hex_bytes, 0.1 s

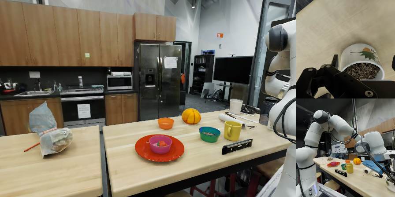R 860 398 911, 4 96 26, -97 -2 22, 88. Camera 450, 0 24 97, 100 0 0

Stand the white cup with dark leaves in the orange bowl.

79E7FE80A800800800000
